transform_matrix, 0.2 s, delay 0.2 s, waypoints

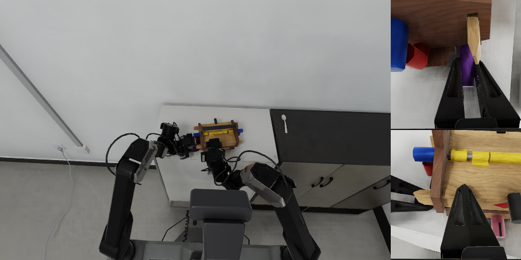R 415 3 78, 92 21 -32, 22 -98 -2, 0. L 426 61 20, 28 -78 -56, -95 -16 -26, 14. Camera -84 50 927, 56 2 -83, 3 -100 0
right matrix: 0.314 0.215 0.925 0.415 0.055 -0.976 0.209 0.003 0.948 -0.015 -0.319 0.078; gripper: 0.000
left matrix: -0.113 -0.953 0.281 0.426 -0.608 -0.158 -0.778 0.061 0.786 -0.259 -0.561 0.020; gripper: 0.014

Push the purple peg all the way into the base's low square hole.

right matrix: 0.339 0.226 0.913 0.413 0.075 -0.974 0.213 0.004 0.938 -0.004 -0.347 0.084
left matrix: -0.119 -0.955 0.273 0.425 -0.610 -0.146 -0.779 0.058 0.783 -0.260 -0.565 0.020; gripper: 0.027
